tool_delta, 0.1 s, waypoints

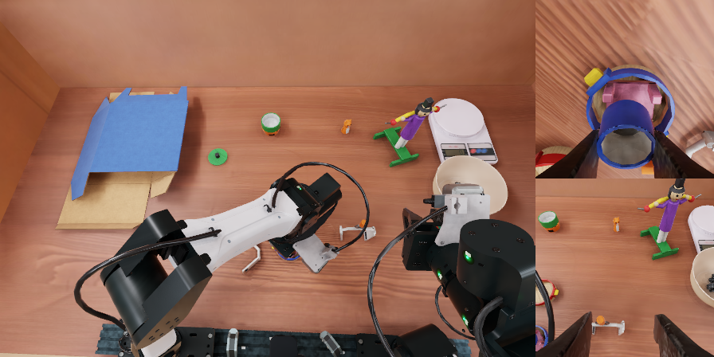R 229 463 157, 2 58 82, 100 0 -2, 42. L 27 693 177, 1 100 0, -72 1 -69, 34. Camera 752, -4 90 44, 100 4 0

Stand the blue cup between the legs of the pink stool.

R500500500500500500499 L499503517499499500490
